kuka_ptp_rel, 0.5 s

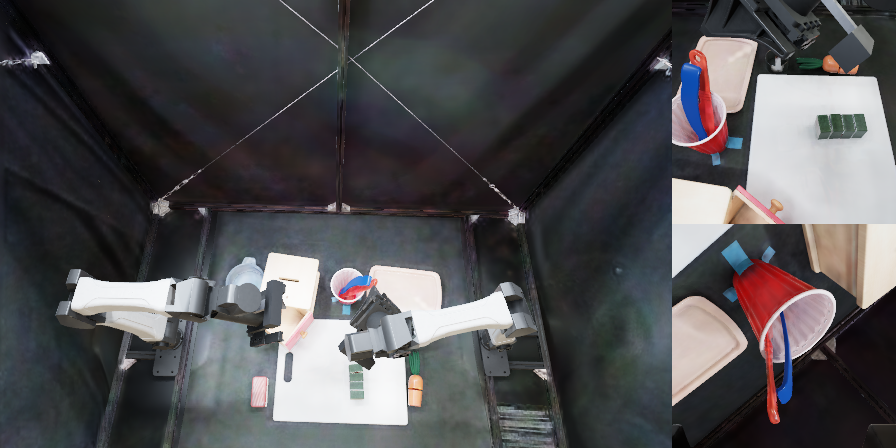R joints 10 104 94 -75 42 -46, 77 -118 222, 65 19 -73, 38 75 54, 33. L joints -1 72 74 -43 0 -1, -8 123 249, -1 -74 -67, -100 1 1, 74. Camera -237 0 1246, 44 -1 -90, 0 -100 1

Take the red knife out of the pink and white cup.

R: PTP_REL {A1 0.12, A2 0.21, A3 -2.43, A4 1.41, A5 2.66, A6 -2.52}
R: GRIP(33.2)
